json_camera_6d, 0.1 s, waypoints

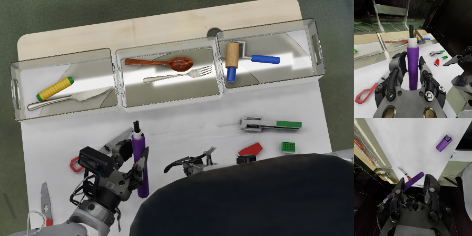R 26 133 933, -22 1 97, 8 100 1, 49. L -85 68 931, 47 -79 40, 87 34 -36, 29. Camera 1117, 0 -16 -99
{"right": {"position": [0.026, 0.133, 0.933], "rotation": [0.971, -0.082, 0.223, 0.082, 0.997, 0.007], "gripper": 0.049}, "left": {"position": [-0.085, 0.068, 0.931], "rotation": [-0.146, -0.515, -0.844, 0.871, 0.339, -0.357], "gripper": 0.029}}

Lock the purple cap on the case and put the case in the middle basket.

{"right": {"position": [0.032, 0.160, 0.960], "rotation": [0.988, 0.045, 0.150, -0.038, 0.998, -0.049], "gripper": 0.049}, "left": {"position": [-0.085, 0.068, 0.931], "rotation": [-0.145, -0.515, -0.845, 0.870, 0.340, -0.357], "gripper": 0.000}}
